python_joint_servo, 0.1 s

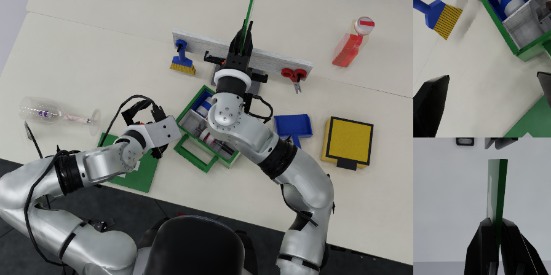R joints -95 -23 53 13 -94 -21 70, 441 19 297, 99 0 -11, -1 100 -1, 4. L joints -66 89 -61 -40 -71 49 18, 298 164 110, 69 -17 -71, -65 -57 -50, 81. Camera 74 -2 940, 25 6 -97, 24 -97 0
right.servo_j([-1.660, -0.396, 0.933, 0.234, -1.640, -0.368, 1.214])
right.gripper.move(0.004)
left.servo_j([-1.152, 1.555, -1.065, -0.703, -1.239, 0.855, 0.322])
left.gripper.move(0.081)

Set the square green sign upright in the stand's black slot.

right.servo_j([-1.658, -0.382, 0.937, 0.240, -1.644, -0.364, 1.227])
right.gripper.move(0.000)
left.gripper.move(0.082)
